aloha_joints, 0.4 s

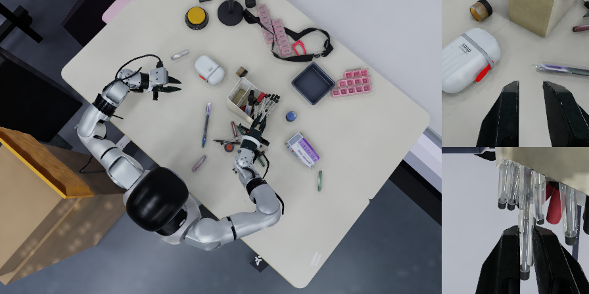R joints -78 -46 104 -5 -90 32 47, 395 -49 118, 94 23 -25, -22 97 4, 8. L joints -9 71 9 -1 -43 27 -57, 299 226 133, 55 -66 -51, -77 -64 1, 16. Camera 138 -98 1328, 8 8 -99, 63 -77 -1
[-0.156, 1.235, 0.164, -0.021, -0.750, 0.468, -1.002, 0.20, -1.364, -0.809, 1.814, -0.093, -1.570, 0.551, 0.826, 0.10]

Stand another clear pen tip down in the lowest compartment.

[-0.156, 1.235, 0.164, -0.021, -0.750, 0.468, -1.002, 0.19, -1.357, -0.815, 1.823, -0.094, -1.589, 0.556, 0.815, 0.00]
